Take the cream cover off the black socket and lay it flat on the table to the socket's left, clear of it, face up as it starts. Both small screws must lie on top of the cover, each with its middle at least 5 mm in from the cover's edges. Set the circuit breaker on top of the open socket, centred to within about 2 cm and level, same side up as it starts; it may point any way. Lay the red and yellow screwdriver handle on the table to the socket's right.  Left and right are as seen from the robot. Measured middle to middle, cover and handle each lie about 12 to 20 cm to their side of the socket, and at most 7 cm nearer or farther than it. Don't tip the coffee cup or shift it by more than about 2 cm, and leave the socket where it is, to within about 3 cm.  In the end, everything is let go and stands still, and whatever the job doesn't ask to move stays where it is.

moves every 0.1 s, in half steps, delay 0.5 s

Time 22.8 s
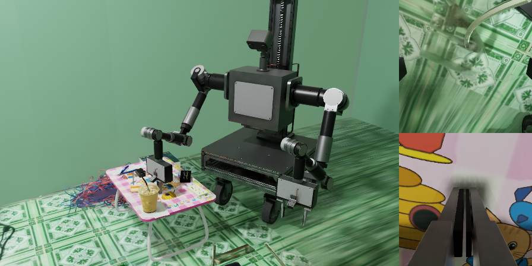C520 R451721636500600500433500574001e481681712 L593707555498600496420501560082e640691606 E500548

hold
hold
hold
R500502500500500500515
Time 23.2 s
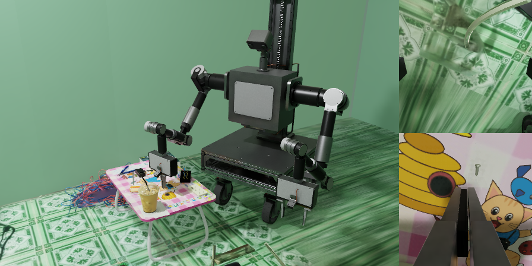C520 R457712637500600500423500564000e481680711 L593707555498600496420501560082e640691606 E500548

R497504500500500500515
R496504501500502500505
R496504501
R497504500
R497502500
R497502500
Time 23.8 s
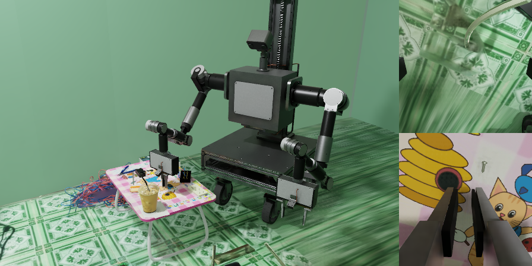C520 R457713636500600500423500564012e481680710 L593707555498600496420501560082e640691606 E500548

R496504501
R496504501500502500500e486500505
R497504500e486500505
R496504501
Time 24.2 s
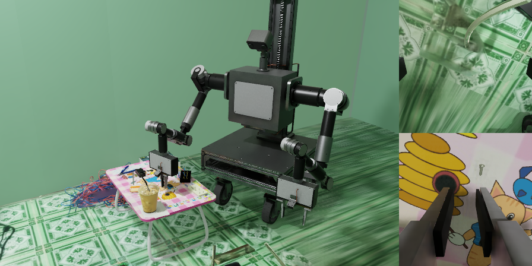C520 R456713636500600500423500564015e481680711 L593707555498600496420501560082e640691606 E500548

hold
R497502500
R496504501500502500500
R496504501
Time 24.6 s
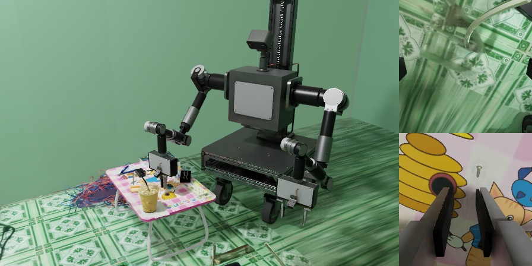C520 R456714637500600500424500565015e480680711 L593707555498600496420501560082e640691606 E500548

R497504500
R497504500
R496504501500502500500
R496502501
R497504500
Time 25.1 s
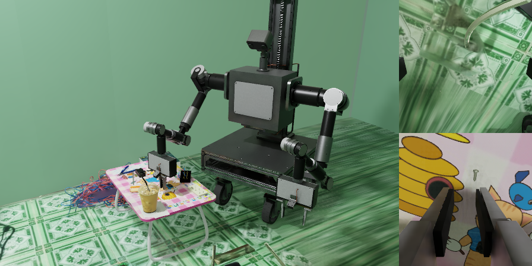C520 R455715637500600500425499566015e479680711 L593707555498600496420501560082e640691606 E500548

R497504500
R496504501500502500500
R496504501
Re488498504
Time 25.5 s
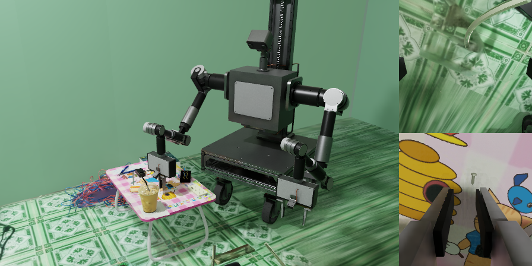C520 R454715636499600500425499566015e479680712 L593707555498600496420501560082e640691606 E500548

R498502501e488498504
R497504502
R497504500500502500500
R497504500
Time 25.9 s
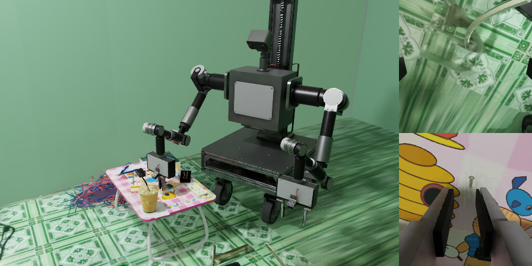C520 R453716636499600500426499567015e478680712 L593707555498600496420501560082e640691606 E500548

R498504501
R497506500
R497506500500502500500
R497504500
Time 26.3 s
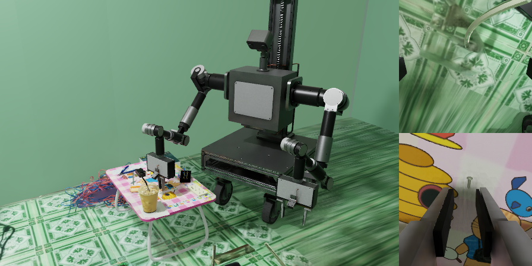C520 R453717637500600500426500567015e477681713 L593707555498600496420501560082e640691606 E500548

R497504500
R498504501
R498504501500502500500
hold
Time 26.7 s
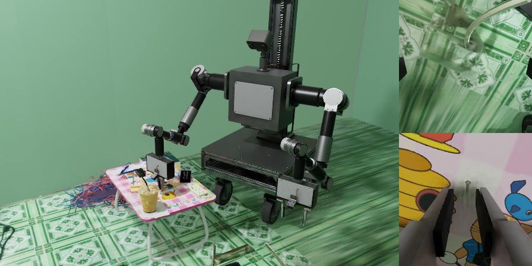C520 R452717636500600500427500568015e477681713 L593707555498600496420501560082e640691606 E500548

R498504501
R498504501
R500504500
R499506498
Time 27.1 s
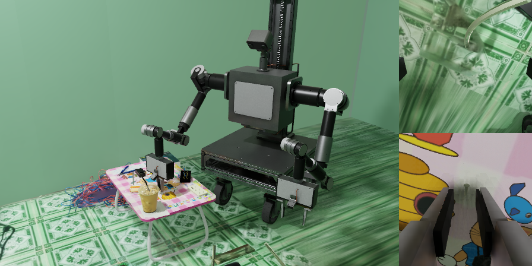C520 R452718636499600500427500568015e477681713 L593707555498600496420501560082e640691606 E500548

R500506500
R500504500
R500504500
R500506500
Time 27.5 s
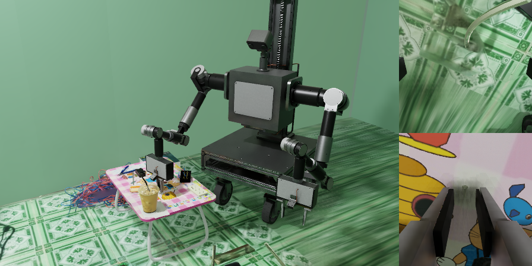C520 R452718636499600500427500569015e477681713 L593707555498600496420501560082e640691606 E500548

R498504501
R500504500
R500504500
R500504500
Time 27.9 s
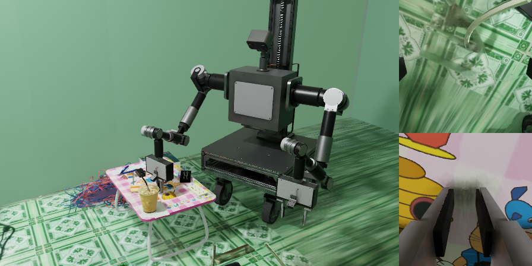C520 R451720636499600500427500569015e477681713 L593707555498600496420501560082e640691606 E500548

R500506500
R500504500
R500504500
R500504500
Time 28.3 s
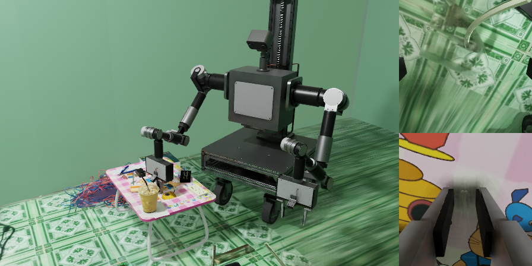C520 R451720636499600500428500569015e477681713 L593707555498600496420501560082e640691606 E500548

R500504500
R501504502
R500504500
hold
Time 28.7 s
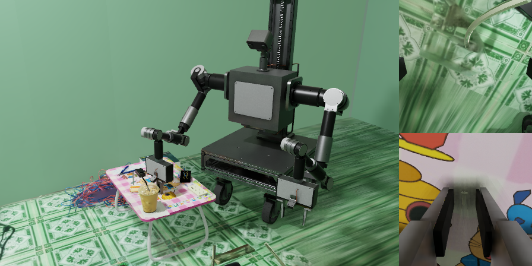C520 R451721636499600500428500569015e477682714 L593707555498600496420501560082e640691606 E500548

R500500500
hold
R501500502
R501498502
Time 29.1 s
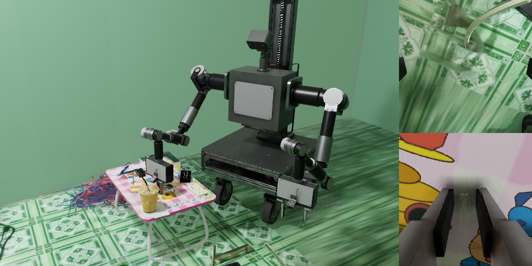C520 R451722636500600500428500569015e477682714 L593707555498600496420501560082e640691606 E500548

hold
hold
R500502500
R500502500500500500485
R501500502500500500485
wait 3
R500484500
R500466500
R523458500500484500498
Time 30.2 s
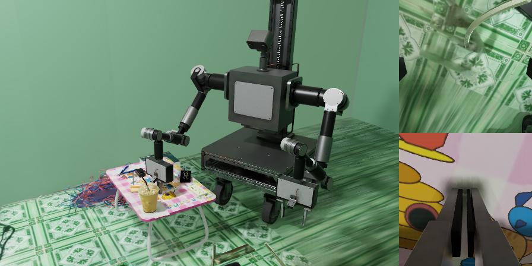C520 R451722636500600499428500569003e477682714 L593707555498600496420501560082e640691606 E500548

R544450499500468500498
R529472498500480500498
R505492496
R502500499
R500500500
hold
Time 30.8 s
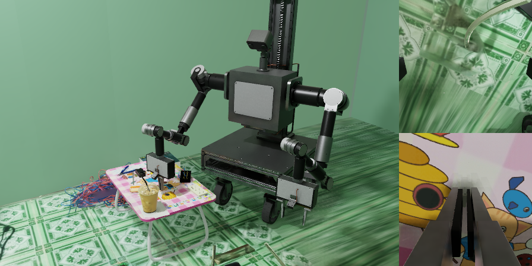C520 R454716637500600501423499563003e477681713 L593707555498600496420501560082e640691606 E500548

hold
R525500496498488501498e507504502
R583500490498460501498e520510503
R643500489498430501498e534514502
R671506500500416500498e540516503
R664508511502420499498e538514504
R607504514502448499498e526508501
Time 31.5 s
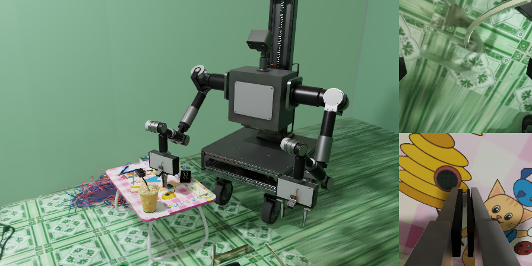C520 R458713637500600500418500557003e478680712 L593707555498600496420501560082e640691606 E500548

R543502507501478502498e511504502
R506502501
hold
hold
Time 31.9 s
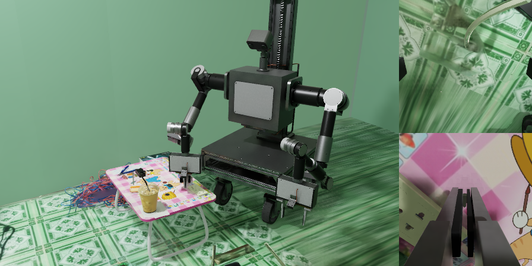C520 R487713636500600500400500509003e483683712 L593707555498600496420501560082e640691606 E500548

hold
R500508500
R500518500499502498498
R498520501
